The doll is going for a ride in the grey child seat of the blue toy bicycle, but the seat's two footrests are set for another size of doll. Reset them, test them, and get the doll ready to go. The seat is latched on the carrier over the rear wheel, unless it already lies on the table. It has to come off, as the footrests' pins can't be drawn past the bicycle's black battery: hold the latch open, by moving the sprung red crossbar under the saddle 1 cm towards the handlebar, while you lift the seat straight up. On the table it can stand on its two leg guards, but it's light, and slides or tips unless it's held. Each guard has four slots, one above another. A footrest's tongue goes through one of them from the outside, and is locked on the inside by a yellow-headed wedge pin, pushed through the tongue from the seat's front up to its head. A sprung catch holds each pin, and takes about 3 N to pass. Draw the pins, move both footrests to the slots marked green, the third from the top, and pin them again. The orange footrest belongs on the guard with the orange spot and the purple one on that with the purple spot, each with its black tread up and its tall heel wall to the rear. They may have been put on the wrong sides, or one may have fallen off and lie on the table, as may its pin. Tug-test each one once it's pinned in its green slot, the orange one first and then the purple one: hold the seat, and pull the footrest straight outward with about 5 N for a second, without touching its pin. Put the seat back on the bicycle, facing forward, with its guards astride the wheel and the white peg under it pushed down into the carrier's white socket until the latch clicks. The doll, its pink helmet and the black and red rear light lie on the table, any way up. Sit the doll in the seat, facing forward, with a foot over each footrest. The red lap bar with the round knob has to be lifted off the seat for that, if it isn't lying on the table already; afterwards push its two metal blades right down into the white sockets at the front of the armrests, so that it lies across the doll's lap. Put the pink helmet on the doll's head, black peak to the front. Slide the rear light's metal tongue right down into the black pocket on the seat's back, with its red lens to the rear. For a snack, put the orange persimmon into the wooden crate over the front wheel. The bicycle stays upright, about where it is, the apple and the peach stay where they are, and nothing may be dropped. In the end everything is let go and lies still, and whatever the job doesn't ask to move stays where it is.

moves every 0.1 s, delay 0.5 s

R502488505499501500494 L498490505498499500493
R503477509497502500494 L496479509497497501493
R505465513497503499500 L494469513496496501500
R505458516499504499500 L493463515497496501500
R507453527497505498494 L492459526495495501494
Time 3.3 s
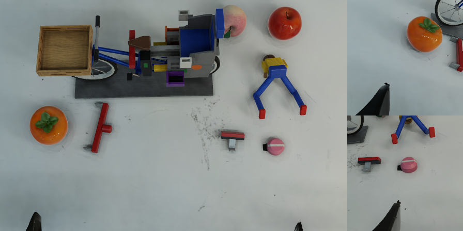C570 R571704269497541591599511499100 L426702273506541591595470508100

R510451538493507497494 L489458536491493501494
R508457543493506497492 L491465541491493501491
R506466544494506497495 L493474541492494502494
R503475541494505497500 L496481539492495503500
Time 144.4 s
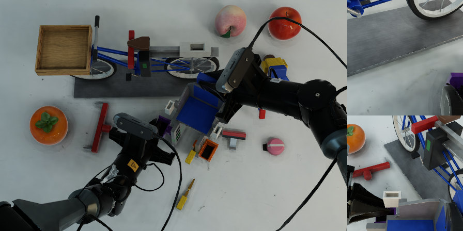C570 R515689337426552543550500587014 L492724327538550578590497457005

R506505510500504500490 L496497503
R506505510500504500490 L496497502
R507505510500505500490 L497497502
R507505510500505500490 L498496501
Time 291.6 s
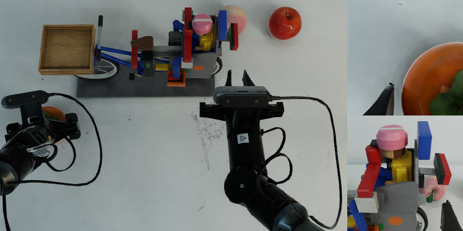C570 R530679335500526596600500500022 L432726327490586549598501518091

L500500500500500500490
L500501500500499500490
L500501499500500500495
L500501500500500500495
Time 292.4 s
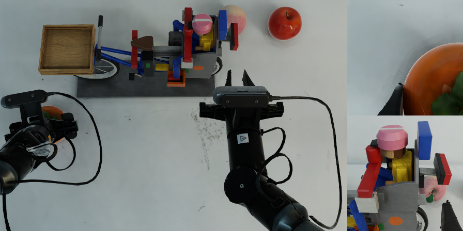C570 R530679335500526596600500500022 L432726327490586549598500520079

hold
L500481500
L500461499
L502444496501502501500
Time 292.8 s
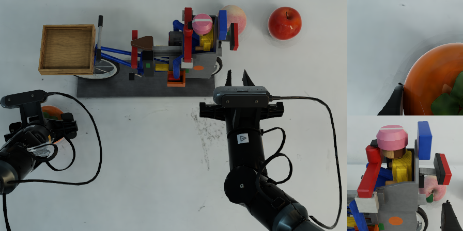C570 R530679335500526596600500500022 L431726327489586549598501520079

L504436492502502502500
L507435490502505502500
L509434490502506502500
L514434498500510501500
L519435506499513499500
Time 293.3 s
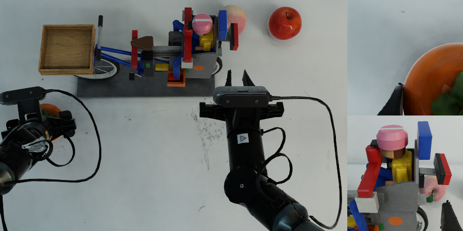C570 R530679335500526596600500500022 L431718327488587549598503519079

L525439517498517498500
L529444523498519496500
L526459529498518497500
L521472532498515497500
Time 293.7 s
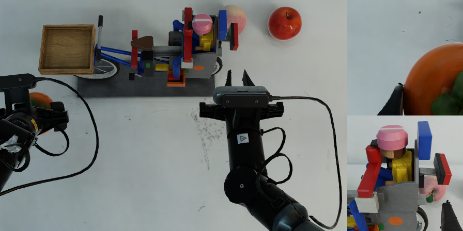C570 R530679335500526596600500500022 L432699325488585551599506514079

L515482529498512497500
L509490533499509497500
L506494537500507498500
L503497529500505498500
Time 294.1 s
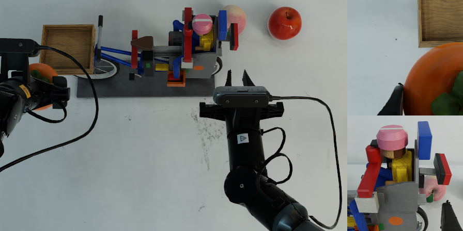C570 R530679335500526596600500500022 L440679331498586551600505496079

L502501528500504498500
L501502527501504498500
L501501522501503498500
L501504519501503498500
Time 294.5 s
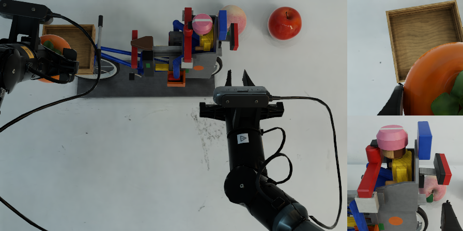C570 R530679335500526596600500500022 L446673344507587549598503481079

L501505516501502498500
L500505516501502498500
L500502511
L500502506
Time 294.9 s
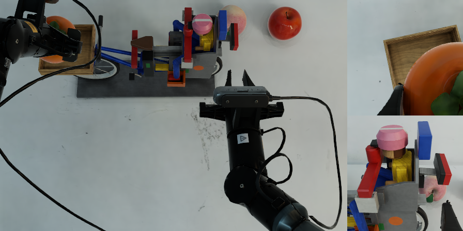C570 R530679335500526596600500500022 L446675352509587549597502478079

L500503502
L500504502
L500506502
L500504503503500498500
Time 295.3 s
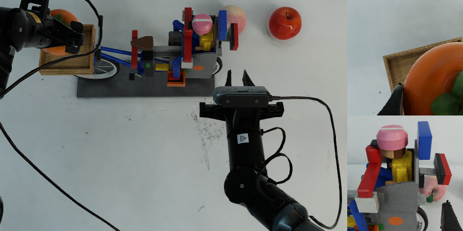C570 R530679335500526596600500500022 L447678358511587548597502475079

L500503503503500498500
L500497503503500498500
L500493502504500498500
L500491502504500498500
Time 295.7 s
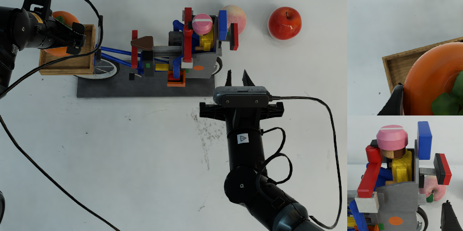C570 R530679335500526596600500500022 L447681358511588546597502475079

L500491502504500498500
L500490502503500498500
L500491502503500498500
L500492501503500498500
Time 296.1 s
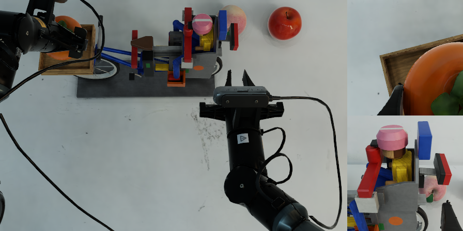C570 R530679335500526596600500500022 L447684358510588546597502474079

L500493501
L500496501
hold
hold
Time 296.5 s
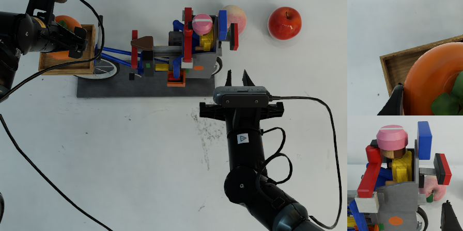C570 R530679335500526596600500500022 L447684358511588547597502474079

hold
hold
hold
L499508500
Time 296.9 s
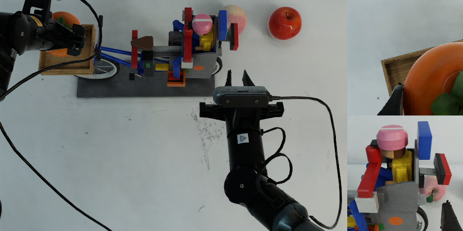C570 R530679335500526596600500500022 L447682358512586549597501474079

L499514501
L499512501
L500511501
L500510501
L500511500
L500507500
L500505500
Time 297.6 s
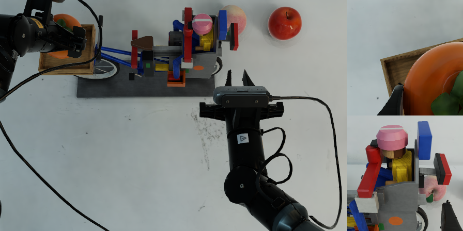C570 R530679335500526596600500500022 L447685358512587548597501474079

L500504500
L500506500
L500507500
L500505500
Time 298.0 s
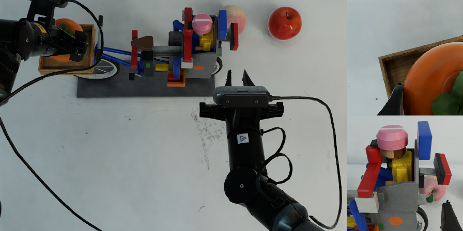C570 R530679335500526596600500500022 L447689358512587548597501474079

hold
hold
hold
hold
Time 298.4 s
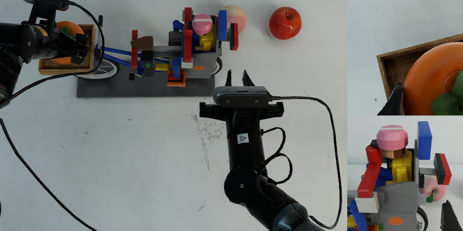C570 R530679335500526596600500500022 L447691358512587548597501474079

hold
hold
hold
L500501499499500500518
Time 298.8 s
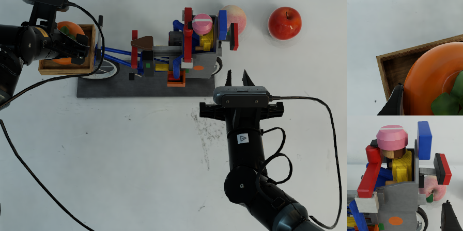C570 R530679335500526596600500500022 L447691359512586549597501474079

L500501499499500500518
L500501500499500501512
hold
hold
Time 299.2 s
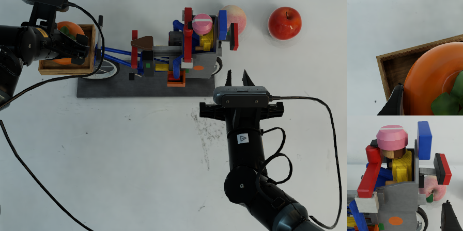C570 R530679335500526596600500500022 L447691359513586549597501474079

hold
hold
L499489493
L497479485
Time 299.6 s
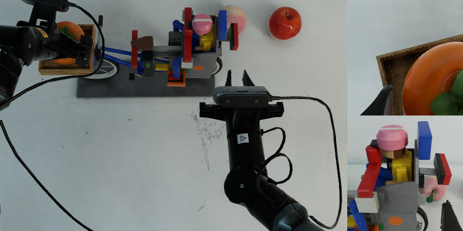C570 R530679335500526596600500500022 L447691359512586549597501474096

L496469479
L495463475
L495464474
L494466473
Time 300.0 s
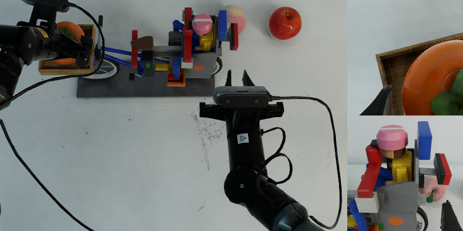C570 R530679335500526596600500500022 L447691358512587548597501474096

L495478481
L496488489
L497495496
L497497498
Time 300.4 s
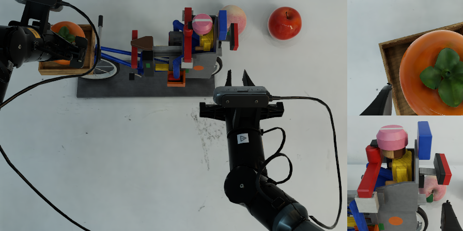C570 R530679335500526596600500500022 L446682353513586549596501474096

L497497498
L497497498
L497497499
L498498499
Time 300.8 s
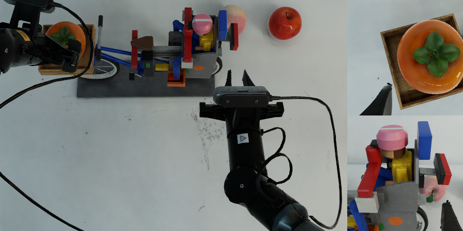C570 R530679335500526596600500500022 L445676348513587548596501473096

hold
hold
hold
hold
hold
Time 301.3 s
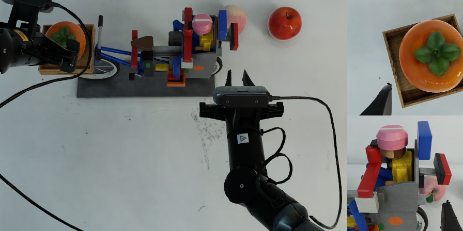C570 R530679335500526596600500500022 L445675347512586549596501474096

hold
hold
hold
hold
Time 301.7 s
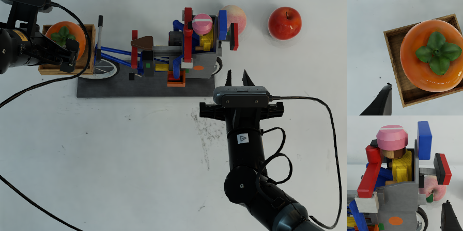C570 R530679335500526596600500500022 L444675347512586549597501474096

hold
hold
hold
hold
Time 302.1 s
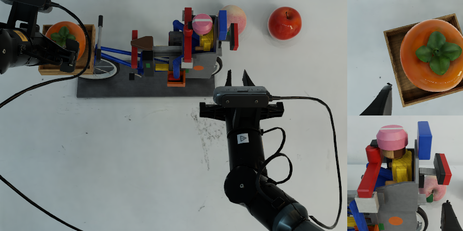C570 R530679335500526596600500500021 L444675347512586549597501474096

hold
hold
hold
hold
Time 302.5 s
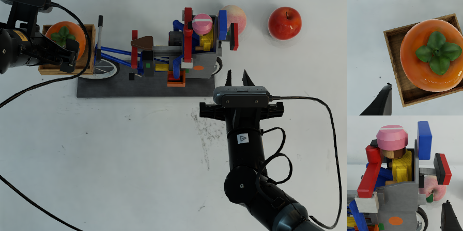C570 R530679335500526596600500500021 L444675347512586549597501474096

done
